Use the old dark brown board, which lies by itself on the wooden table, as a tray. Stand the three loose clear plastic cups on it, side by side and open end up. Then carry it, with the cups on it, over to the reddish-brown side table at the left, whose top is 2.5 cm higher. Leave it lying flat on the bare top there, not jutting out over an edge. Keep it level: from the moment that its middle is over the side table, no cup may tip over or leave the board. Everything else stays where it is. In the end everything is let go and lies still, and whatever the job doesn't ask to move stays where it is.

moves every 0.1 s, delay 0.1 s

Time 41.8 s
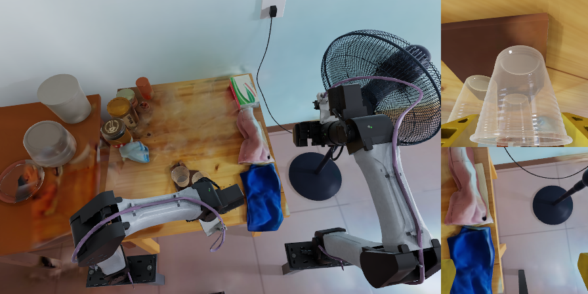C560 R563663354495586551600501508094 L474711322474588540418501443060

L501509501
L499508501
L497508500
L497507500
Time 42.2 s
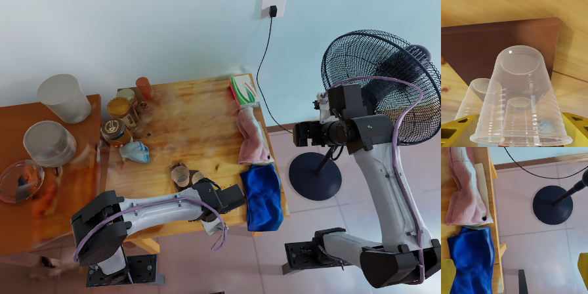C560 R563663354495586551600501508094 L476712322475588541418504443060

L496507499
L497506500
L499504500
hold
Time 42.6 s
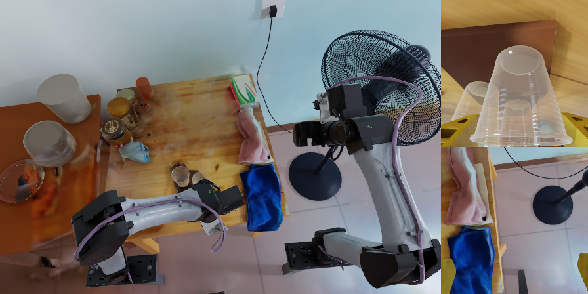C560 R563663354495586551600501508094 L475714322474587541418503443060

hold
hold
hold
L500500499500500499534
L500500499500500499534
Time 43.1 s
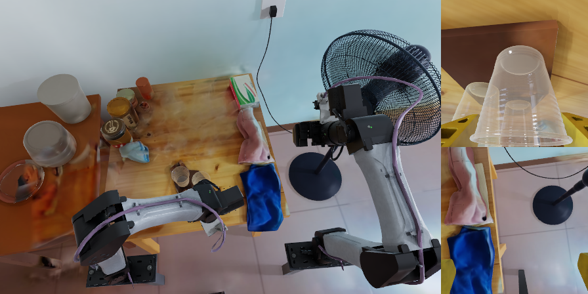C560 R563663354495586551600501508094 L475714322474587542418503443067

L500499499500500500520
hold
L501491499
L501484498500499499500
L502471499499493497500
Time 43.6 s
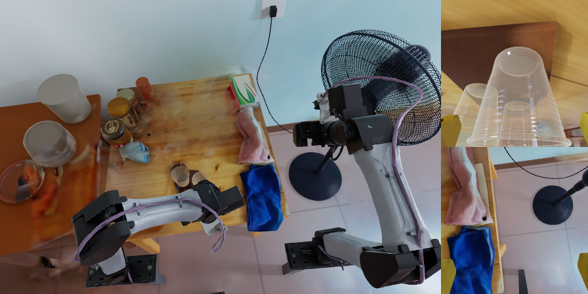C560 R563663354495586551600501508094 L474714322474587542418503443093

L503460501499487494500
L500457506499475489500
L494460507497466487500
L488466510496458485500
